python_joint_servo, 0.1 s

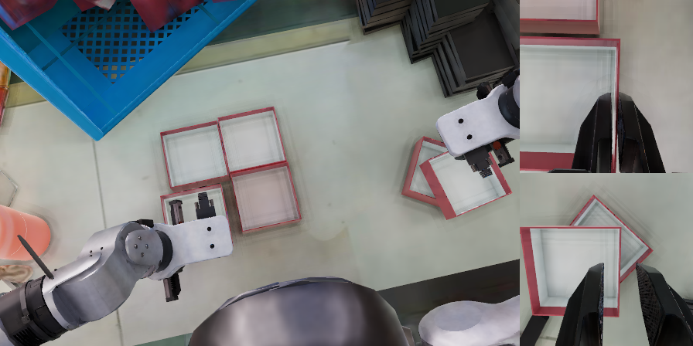R joints -35 -88 33 11 17 -13 84, 219 -277 104, -7 28 -96, 98 18 -2, 21. L joints -48 71 -52 -50 -38 63 -35, 160 81 48, -1 -41 -91, -100 0 1, 2. Camera 105 16 708, 22 -5 -98, -21 -98 0
right.servo_j([-0.605, -1.541, 0.579, 0.191, 0.302, -0.226, 1.463])
right.gripper.move(0.021)
left.servo_j([-0.830, 1.242, -0.912, -0.870, -0.656, 1.094, -0.615])
left.gripper.move(0.002)

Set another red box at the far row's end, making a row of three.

right.servo_j([-0.617, -1.540, 0.573, 0.251, 0.295, -0.276, 1.480])
right.gripper.move(0.022)
left.servo_j([-0.804, 1.232, -0.947, -0.852, -0.618, 1.069, -0.599])
left.gripper.move(0.000)
